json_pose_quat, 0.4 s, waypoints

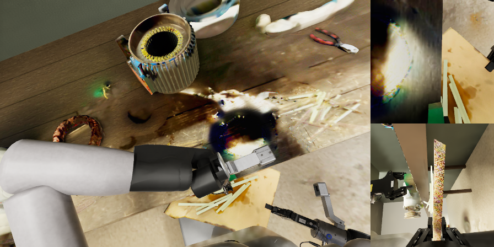R 100 -187 -47, 62 78 -6, -9 -1 -100, 13. L 221 -79 19, 2 -17 -99, -99 -10 -1, 29. Camera 150 -35 719, 40 4 -91, -26 -95 -16
{"right": {"position": [0.100, -0.187, -0.047], "rotation": [0.654, -0.681, 0.261, -0.203], "gripper": 0.013}, "left": {"position": [0.221, -0.079, 0.019], "rotation": [0.055, 0.739, -0.668, 0.066], "gripper": 0.029}}

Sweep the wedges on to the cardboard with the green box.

{"right": {"rotation": [0.654, -0.681, 0.260, -0.203], "gripper": 0.000}, "left": {"position": [0.216, -0.081, 0.019], "rotation": [0.059, 0.737, -0.670, 0.065], "gripper": 0.000}}
